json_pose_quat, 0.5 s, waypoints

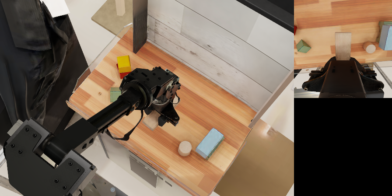R 246 -15 101, -4 -1 -100, -10 -100 1, 29. Camera 17 -154 870, 30 21 -93, 58 -81 0
{"arm": {"position": [0.246, -0.015, 0.101], "rotation": [0.005, 0.999, -0.048, -0.022], "gripper": 0.029}}

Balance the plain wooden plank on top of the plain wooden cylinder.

{"arm": {"position": [0.228, -0.078, 0.090], "rotation": [0.008, 1.000, -0.004, -0.012], "gripper": 0.000}}
